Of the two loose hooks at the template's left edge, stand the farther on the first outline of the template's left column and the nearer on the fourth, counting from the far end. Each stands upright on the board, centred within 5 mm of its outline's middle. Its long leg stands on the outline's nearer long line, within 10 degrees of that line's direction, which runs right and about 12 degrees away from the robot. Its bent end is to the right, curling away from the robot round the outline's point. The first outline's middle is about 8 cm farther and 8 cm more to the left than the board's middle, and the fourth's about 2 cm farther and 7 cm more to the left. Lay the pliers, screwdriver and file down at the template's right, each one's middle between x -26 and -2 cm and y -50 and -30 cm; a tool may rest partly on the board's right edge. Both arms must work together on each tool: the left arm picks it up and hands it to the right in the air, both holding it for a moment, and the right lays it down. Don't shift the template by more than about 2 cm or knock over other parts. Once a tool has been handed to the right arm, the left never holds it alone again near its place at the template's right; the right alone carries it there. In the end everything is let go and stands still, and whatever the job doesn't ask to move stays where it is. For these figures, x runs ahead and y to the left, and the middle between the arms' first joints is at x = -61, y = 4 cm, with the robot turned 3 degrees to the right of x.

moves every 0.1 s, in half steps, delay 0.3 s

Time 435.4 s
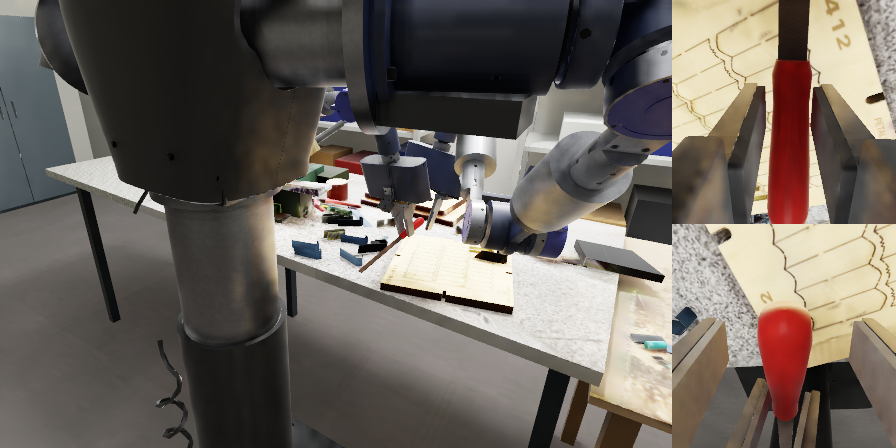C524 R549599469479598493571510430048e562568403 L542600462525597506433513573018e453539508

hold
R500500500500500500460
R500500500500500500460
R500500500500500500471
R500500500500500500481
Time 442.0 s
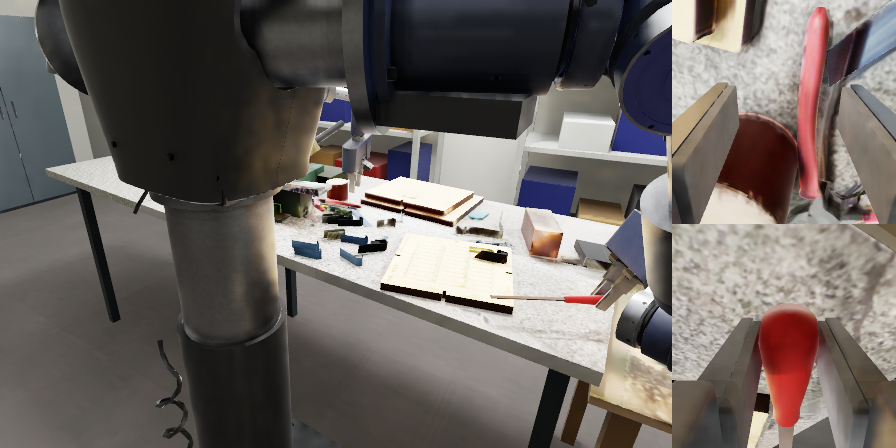C524 R628617418460591508488504401021e604584359 L516614583497598519459517410040e442522527

R500516500 L485524503497502499500
R500512500 L488518503
R500512500 L492518503
R500516500 L491522504
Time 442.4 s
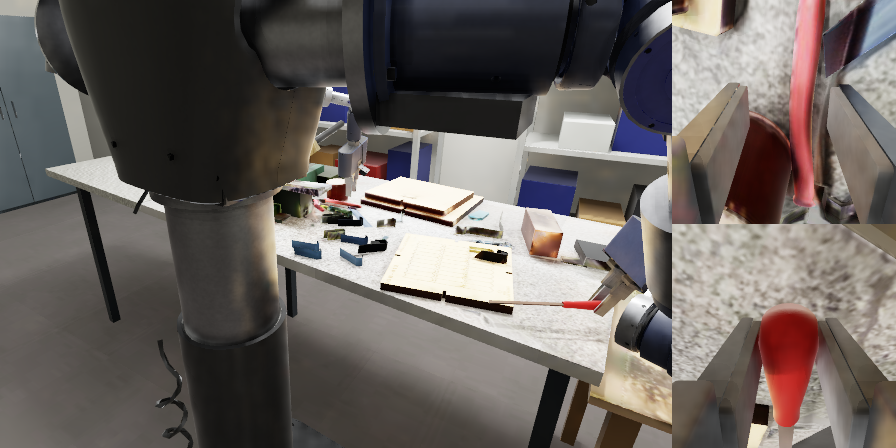C524 R628620418460591508489504401021e603585358 L513618583498598518458515411031e440525528

R500516500 L492524503
R499516498 L495524503e513512487
R499512498 L497520502
R500508500 L496518501
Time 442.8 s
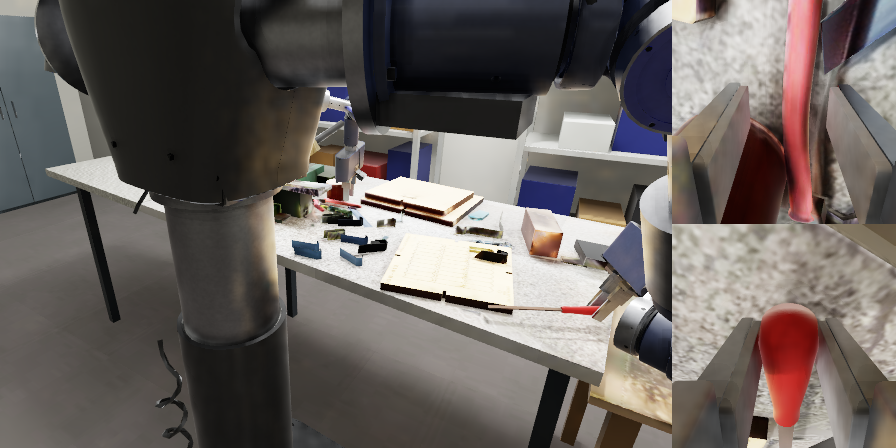C524 R628623418460591508488504401021e603585357 L511623584498598517458515410031e439527527

R500506500 L498512501e514504488
R500506500 L500510500e514504488
R500504500 L500504500e512502490
L499502498
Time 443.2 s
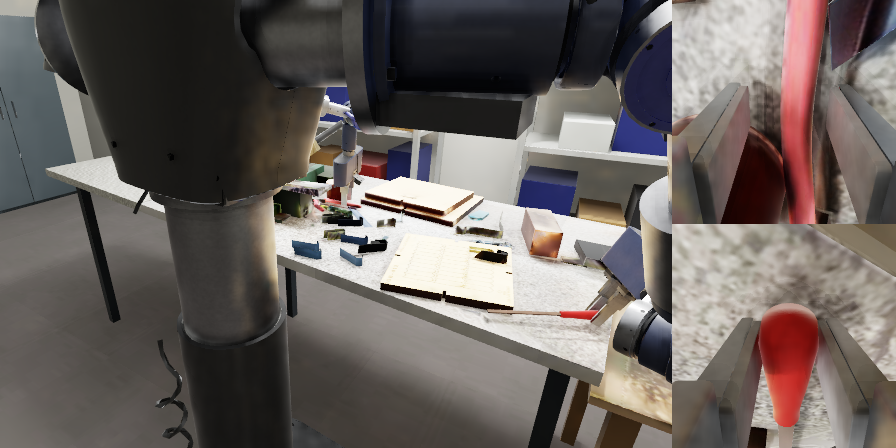C524 R628625418460591508488504401021e602586356 L510626585498598517458515410031e440529526

R500500500500500500517 L500502500498500501470e510498493
R500500500500500500517 L500500500498500501470e512496492
R500500500500500500509 L502498499500500500484
R500498500 L500500500500500500484
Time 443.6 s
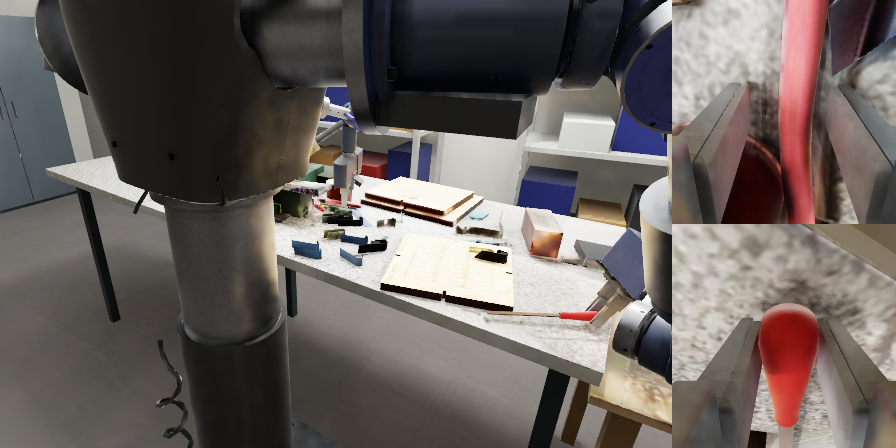C524 R628625418460591508488504401027e602586356 L510627585498599516459514410017e440529526

L500500500500500500484
hold
R500488500 L500488500
R500476500 L500478500
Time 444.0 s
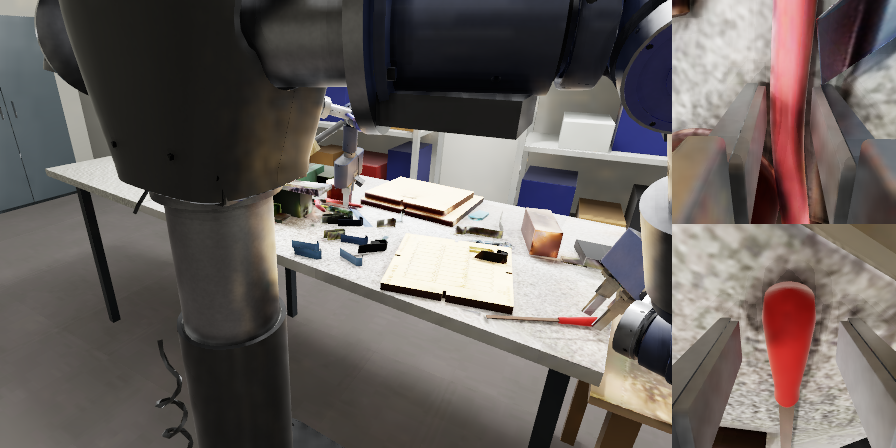C524 R628625418460591508488504401038e602586356 L511627585498599516458514410018e441529525

R500472500 L500474500
R501472502 L501472502
R500482500 L501484502
R500482500500500500509 L502484499505500497490
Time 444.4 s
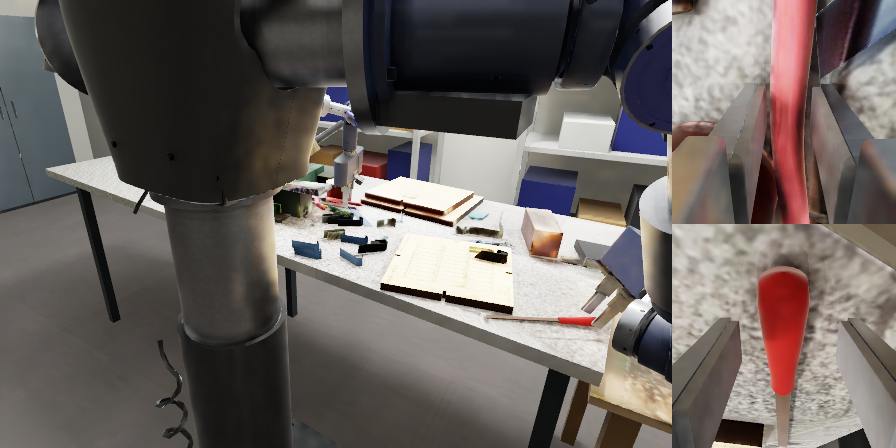C524 R627622417459591507489503401038e602585357 L511624584498599516458514410018e439528527

R502476499500500500509 L501476497509500496490
R503470501 L498472501509500496490
R500472500 L500474500509502496490
R500484500 L500484500506502498490
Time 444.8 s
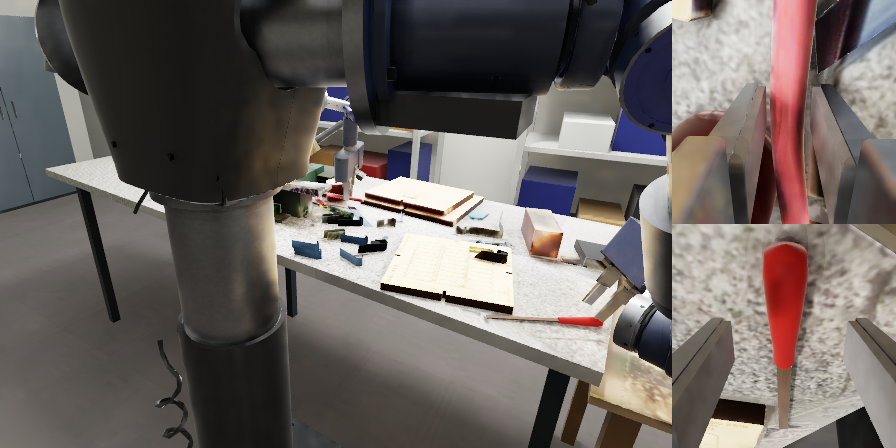C524 R627618417459591507489503401046e603585358 L511620584500598520459518411018e435526531

R500494500 L498494501
hold
hold
hold
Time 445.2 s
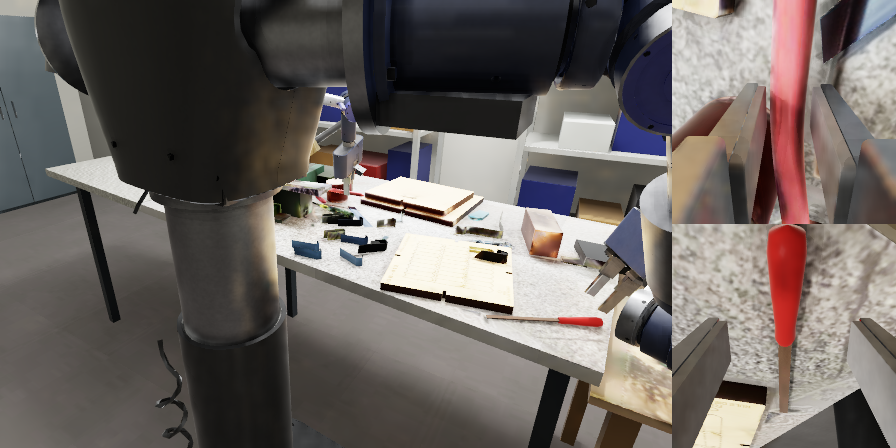C524 R627614417459591507489503401046e604584359 L511616583502597523459522412018e432524533

L552500427500508500490e528502484
L638496289499522498490e580504447
L646492257499524498490e590504436
L566492379500514500490e546500465
L509498482
L498500504
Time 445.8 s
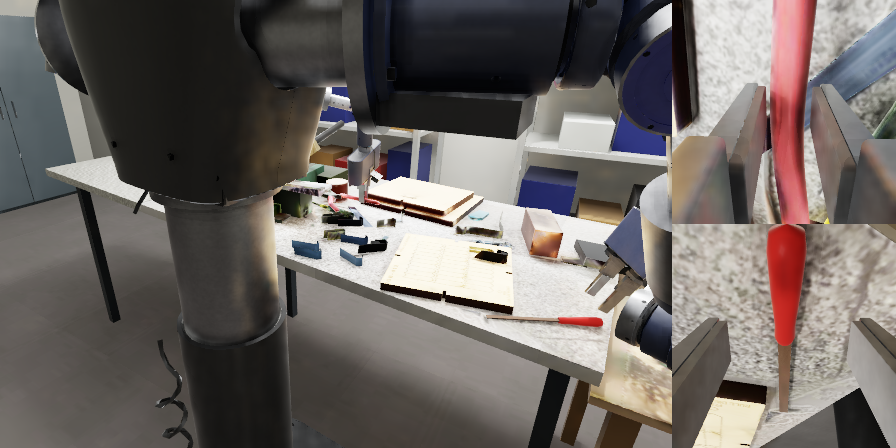C524 R627614417459591507489503401046e604584359 L532616549505597522449522417018e439525529

hold
hold
L504498495500504500490e500498500
L516492477500514500490e504494499
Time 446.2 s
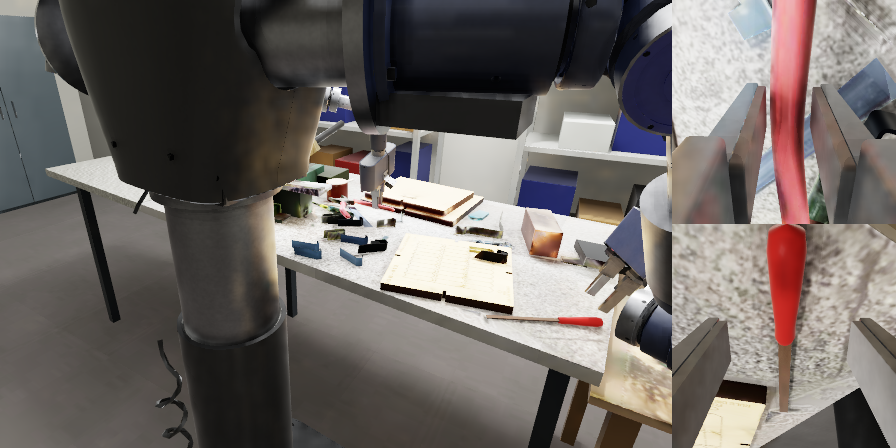C524 R627614417459591507489503401046e604584359 L533615547505597523448522418018e444524525

L530484454500528500490e509488496
L542478429500542500490e514482493
L549474410499552498490e519476492
L547470394500560500490e522472490
L545466379501568502490e526468485
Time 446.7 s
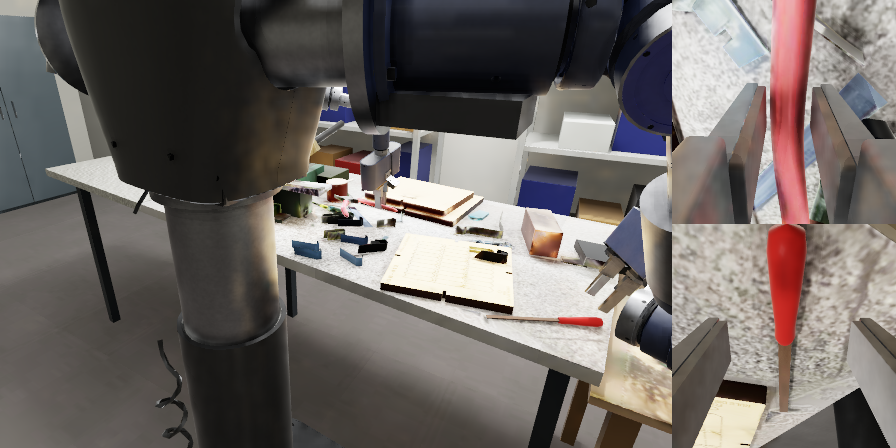C524 R627614417459591507489503401046e604584359 L538612539508597522432522430018e446522524

L538468369501572502490e528466484
L529470366502574503490e527464482
L517472362504578502490e528462481
L503478366504576502490e522464483
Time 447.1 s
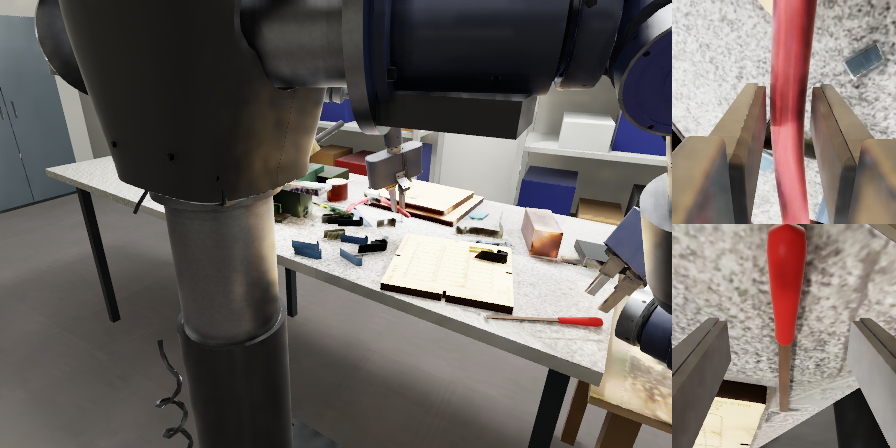C524 R627614417459591507489503401046e604584359 L547607517516597516408521466018e450517522

L492482371505572504490e523466480
L483488384505568504490e523468480
L477492400505562504490e518470483
L474494417505552504490e516474485
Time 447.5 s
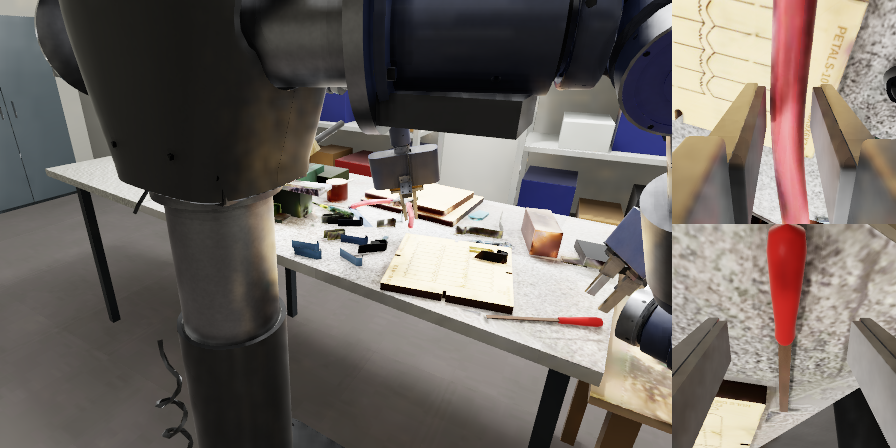C524 R627614417459591507489503401046e604584359 L549601485521598507406518529018e455508518

L475496433502542503490e513478487
L480498451501530502490e509482492
L487498473503518501490e506490494
L495498489501508502490e502496496
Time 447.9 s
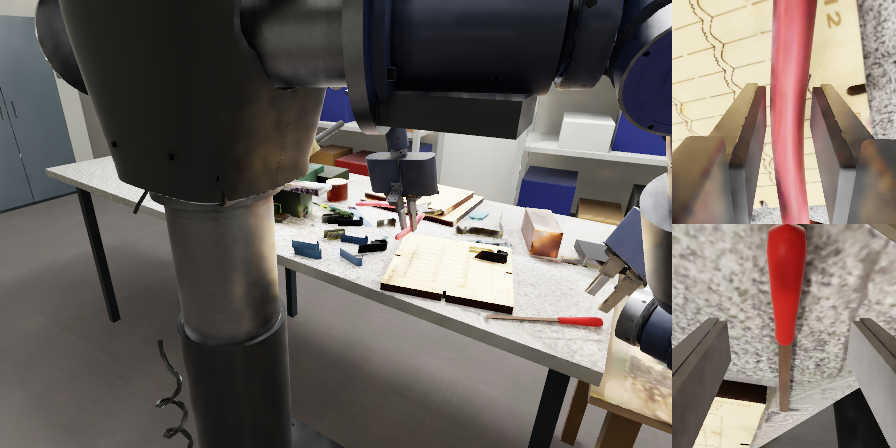C524 R627614417459591507489503401046e604584359 L543600466519598501425514565018e459503515

hold
hold
hold
hold
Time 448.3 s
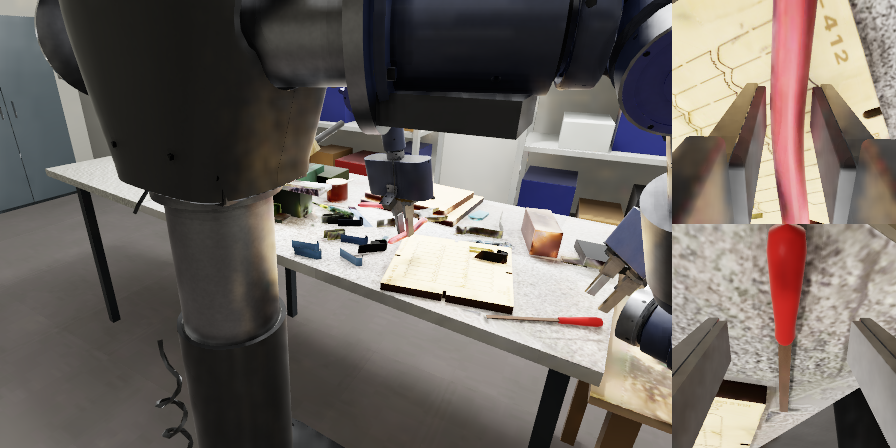C524 R627614417459591507489503401046e604584360 L542600462519598500431513571018e460501514

R480500520501492502500e491498518
R423498575504472502500e464494562
R353486636510446501500e430484611
R298462672513426498500e399466648
R270432678517414489500e382442659
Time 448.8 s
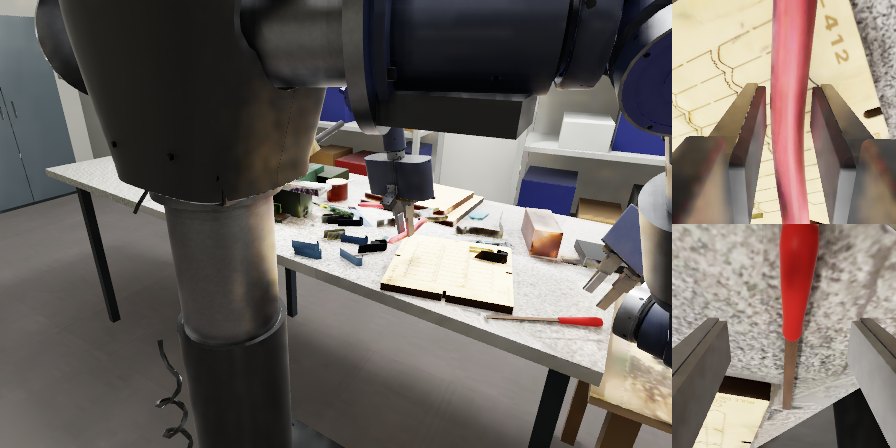C524 R621614424459591505498504400046e599582368 L542600462519598500431513571018e460501514

R268408661518412481500e376424647
R292400628519420475500e384416622
R334406590518436473500e403424588
R401440549511462481500e439450550
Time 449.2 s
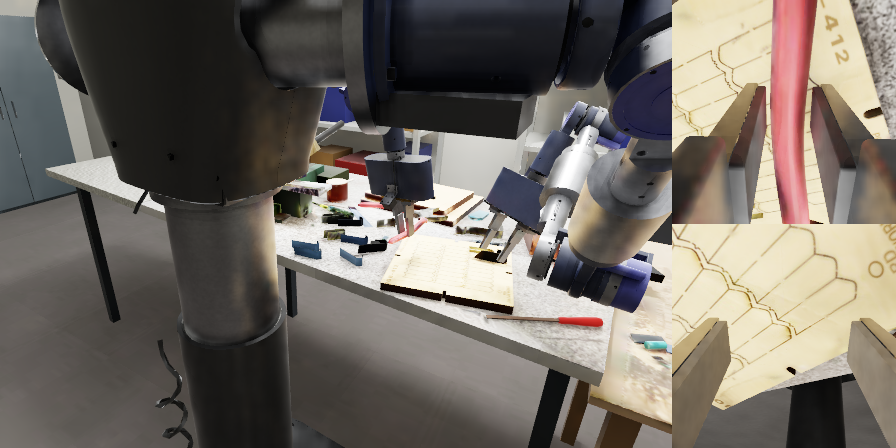C524 R575601460467594491556513418046e580573394 L542600462519598500431513571018e460501514

R462474518506486494500e476480518
R492496503
hold
hold
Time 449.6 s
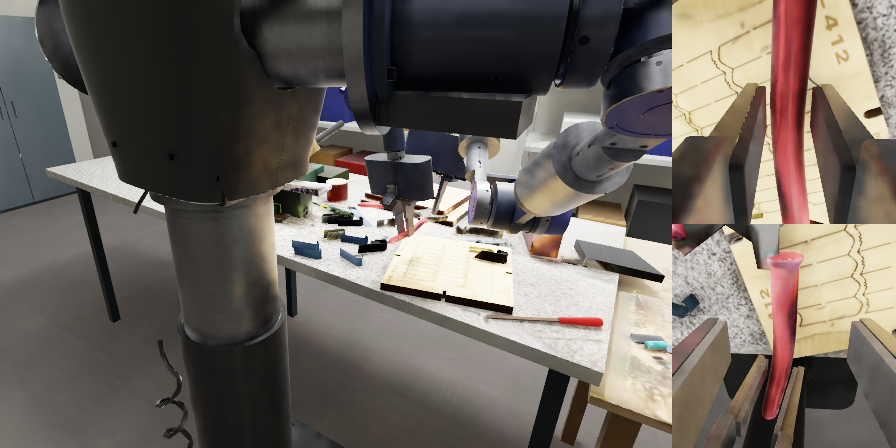C524 R551588472482598492580510441046e565562408 L542600462519598500431513571018e460501514

hold
R496524498501502497500e495514489
R489568495506504491500e486544461
R486574490509504492500e484550453
R492540491e490528473
R498510497
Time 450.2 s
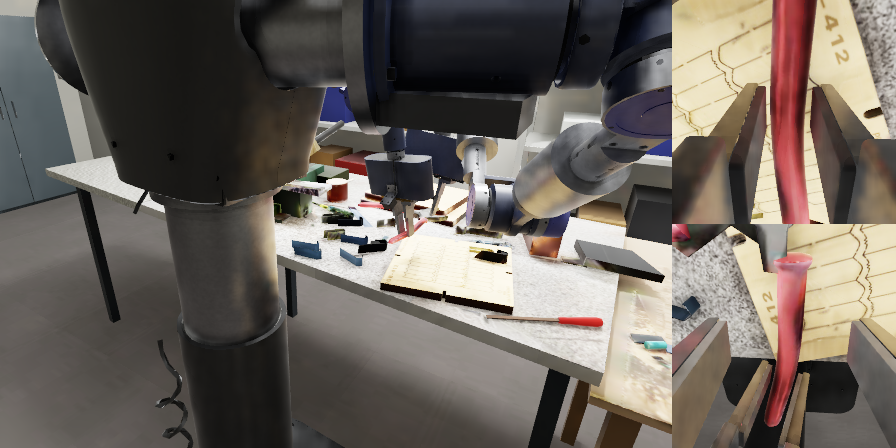C524 R551592472483598493580509441046e564563407 L542600462519598500431513571018e460501514

hold
hold
hold
R500500500500500500460
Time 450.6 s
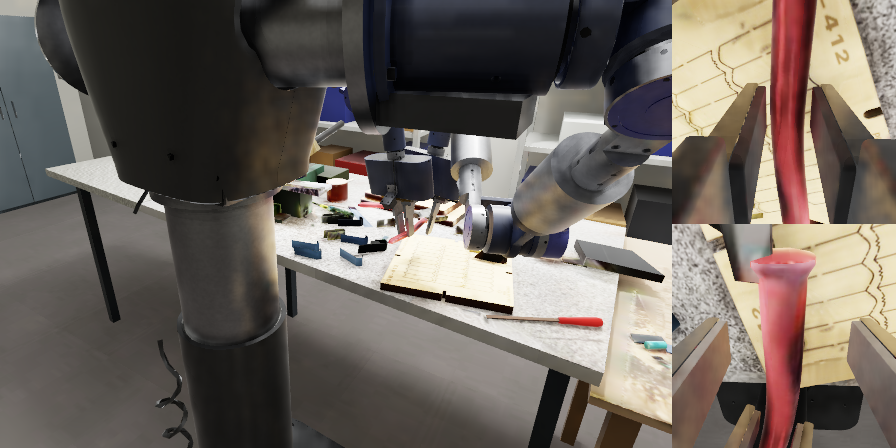C524 R550601471486599495579508440046e562569401 L542600462519598500431513571018e460501514

R500500500500500500460
R500500500500500500472
R500500500500500500484
R500500500500500500484
R502500499500500500484
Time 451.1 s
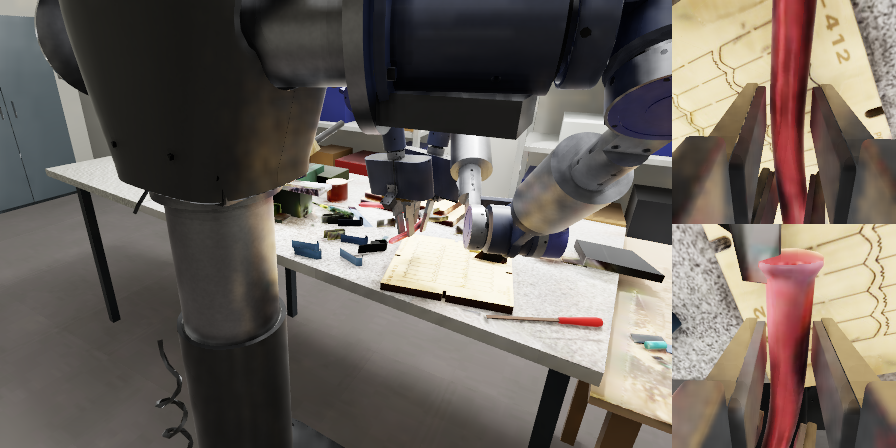C524 R550600471486599496580509440018e562569402 L542600462519598500431513572018e460501514

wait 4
L500500500500500500517
L500500500500500500517
L500498500500500500508
hold
L498488501500500500506
L496476501500500500506
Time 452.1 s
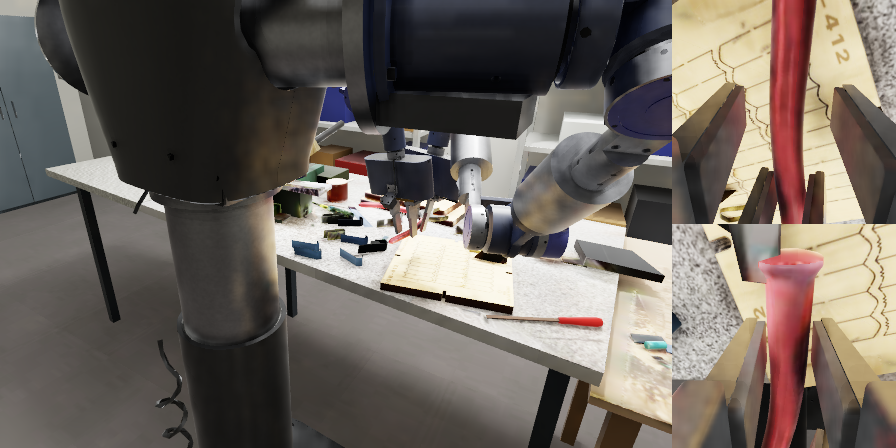C524 R550600471486599496580509440018e562569402 L542600462519598500431513571034e460501514

L496472501
L496474501500500500507
L496472501500500500507
L496474501
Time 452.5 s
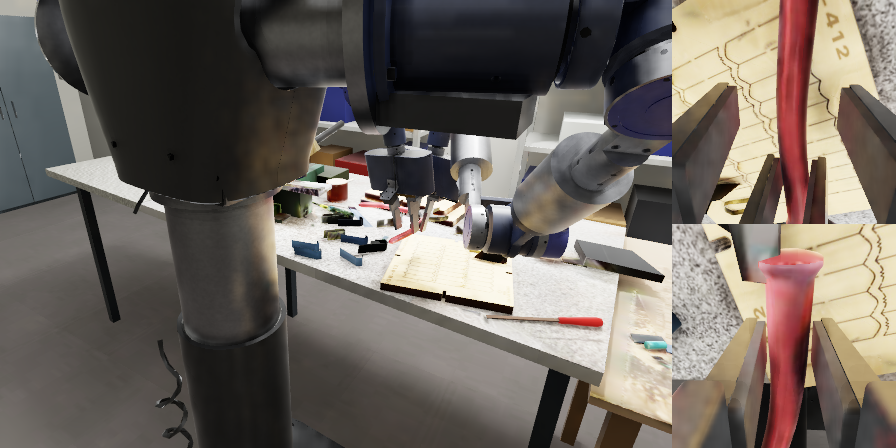C524 R550600471486599496580509440018e562569402 L542596462519598500431513571040e460499514

L498484501
hold
hold
hold
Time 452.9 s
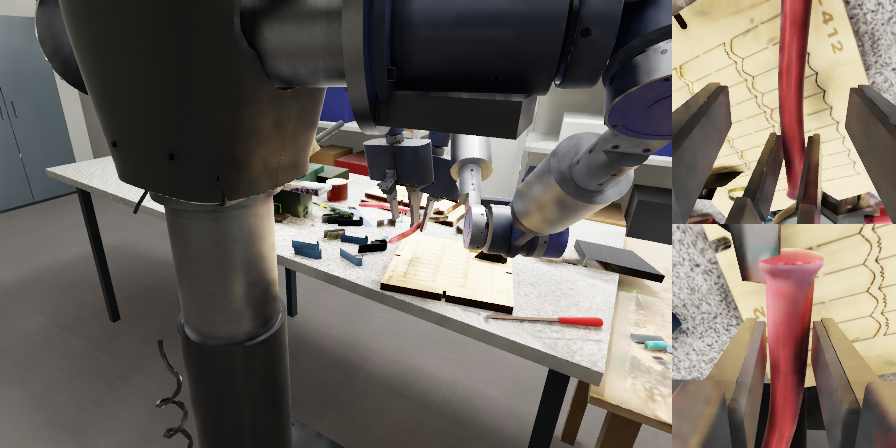C524 R550600471486599496580509440018e562569402 L541591462519598500431513571046e459496515

R536510496496512501490e517504496
R630538479489542502490e561516479
R736564447484576505490e612530455
R805570406481598503490e642532432
R685538435488558501490e587516457
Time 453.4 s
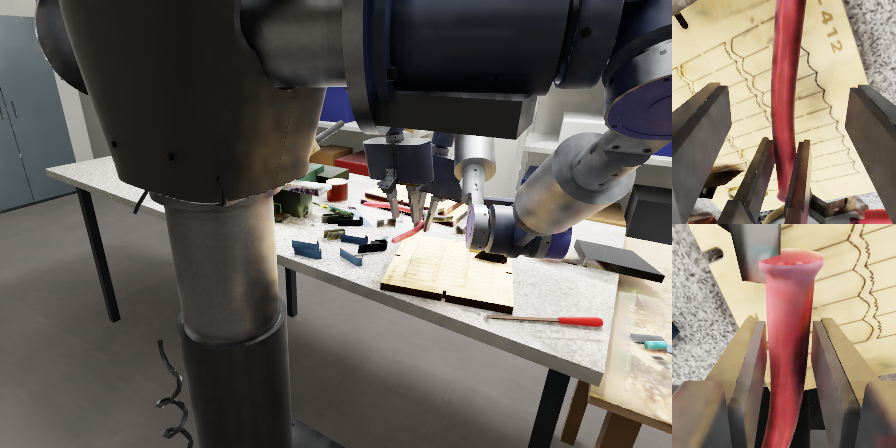C524 R561603470485599495570508429018e569571399 L541591462519598500431513571046e459496515

R672528420490556499490e579512450
R713526388490572499490e600510434
R670516402492556496490e580506443
R564504460496520498490e531502477
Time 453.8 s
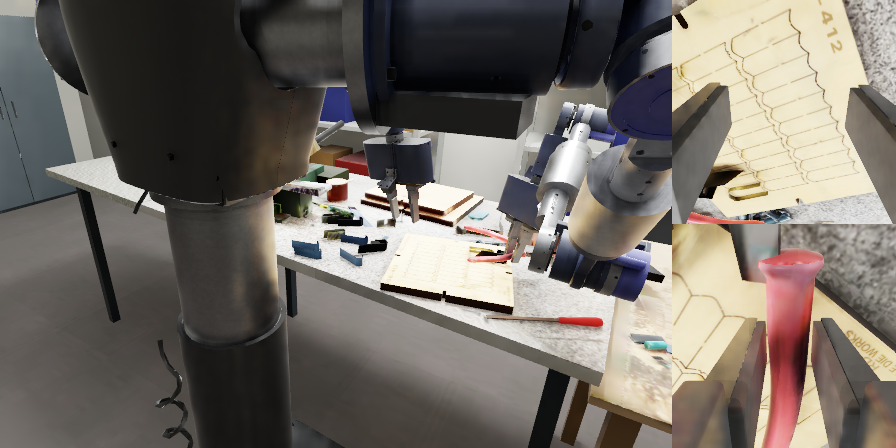C524 R609613454479598494523499403018e589575389 L541591462519598500431513571046e459496515

R512500492
hold
hold
hold
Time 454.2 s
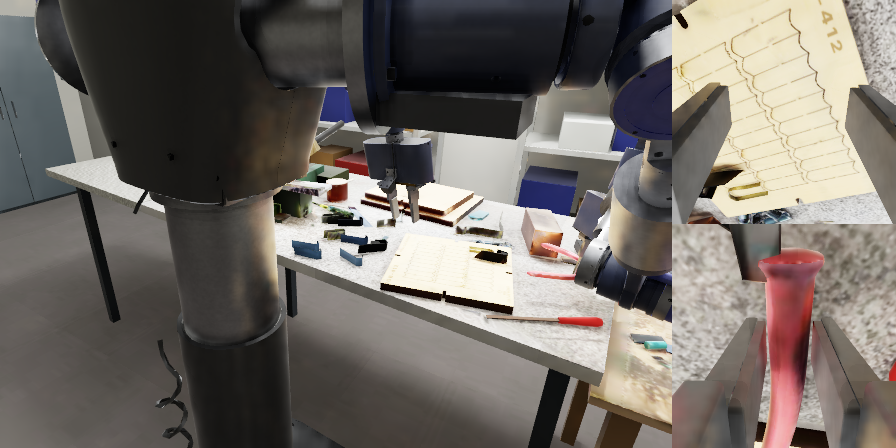C524 R632616440480598496496495400018e600576382 L541591462519598500431513571046e459496515

L507504514502494499500e498506501
L523512559506476498500e498522504
L535522621512454499500e494544506
L529534675517434501500e492562506
L505548715524418503500e489576505
L465560737529408507500e486584500
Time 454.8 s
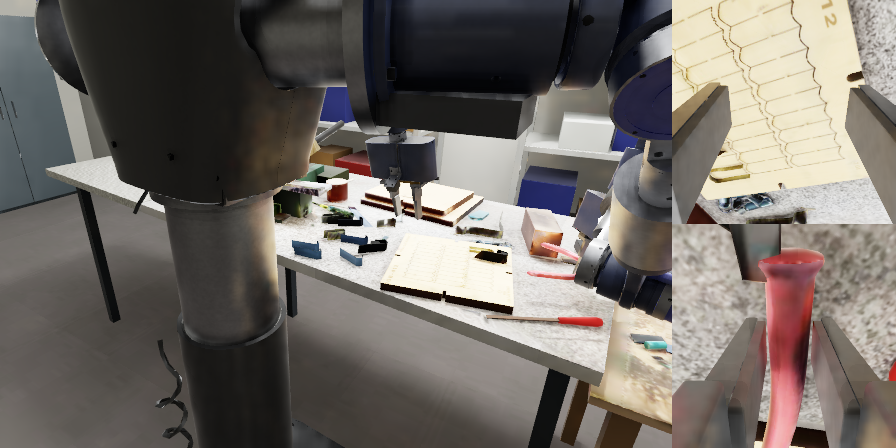C524 R632616440480598496497495400018e600576382 L546592475519598508419511558046e458501515

L418566739531404511500e481586500
L378564725535408513500e476584499
L347560693534414516500e474580498
L346546648533428517500e478566495
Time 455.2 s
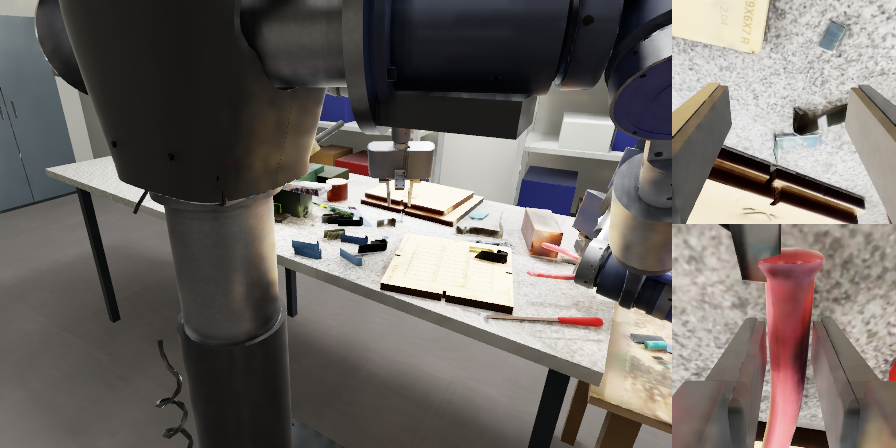C524 R632616440480598496497495400018e600576382 L539604526499593536400502494046e455517516

L371532602527444516500e484550494
L418518554516468509500e489530495
L469508515505490504500e491512501
L495502503
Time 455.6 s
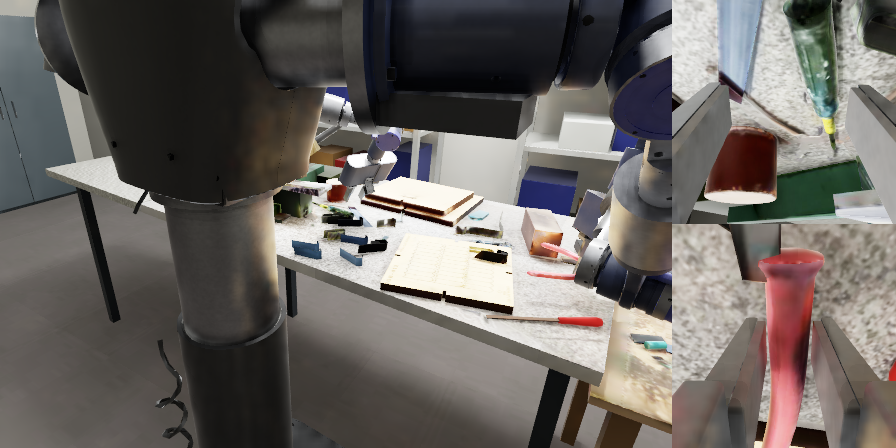C524 R632616440480598496497495400018e600576382 L508613560465580548419500441046e451530515

hold
hold
hold
R500510500 L494510502497494495491
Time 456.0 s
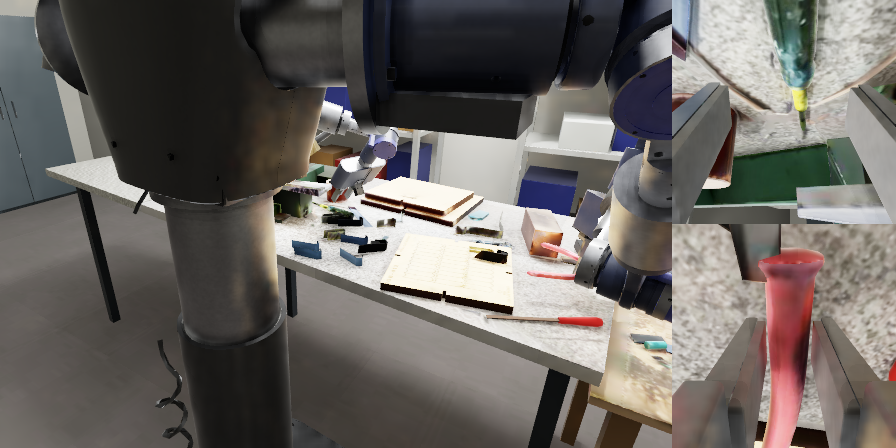C524 R632616440480598496497495400018e600576382 L504614562461579548422500438046e450533515

R500520500 L487522506493488493491
R500524500 L487524509491488494500
R500516500 L493514504495492496500
R500518500 L493514504498496497500
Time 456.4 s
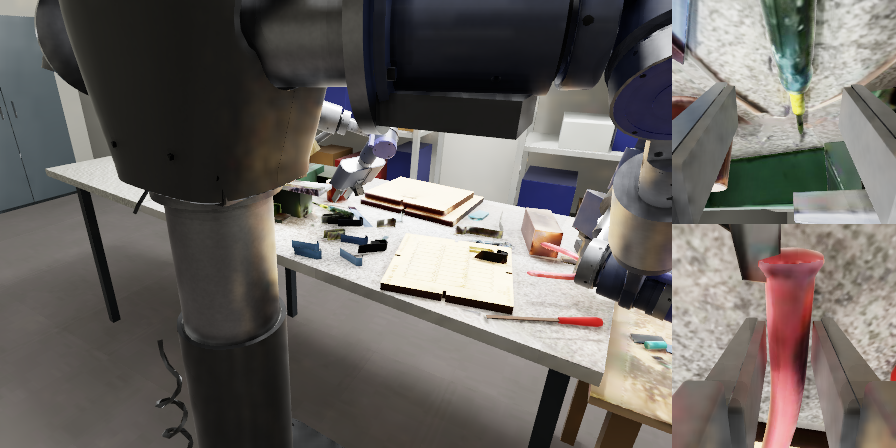C524 R632617441481598496497495400018e600576381 L503616562462581545424500435039e450533515

R498524501 L493520504498496497500
R498516501 L495514503
R500514500 L497514502
R500518500 L496520505
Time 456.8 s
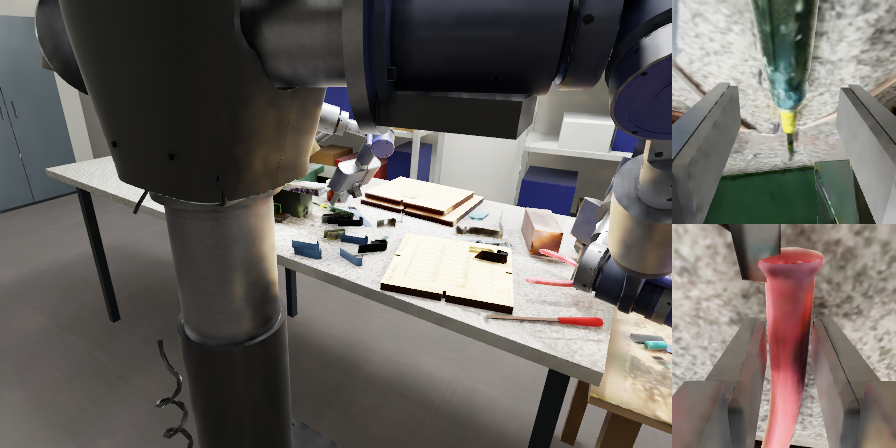C524 R632621441481598496497495400018e599577380 L501620564462583541427500431039e449535516

R500516500 L496518505
R500512500 L497514502
R499508498 L498510501
R500506500 L498508501
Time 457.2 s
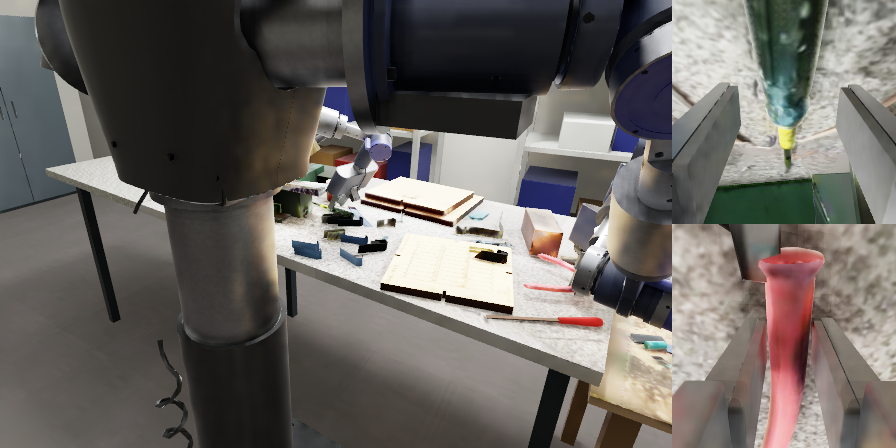C524 R632625441481598496497495400018e598578379 L500623565462583540428500430039e448536515

R500504500 L498506501
R500504500
R500502500500500500518 L500500500500500500462
R500498500500500500518 L500500500500500500462
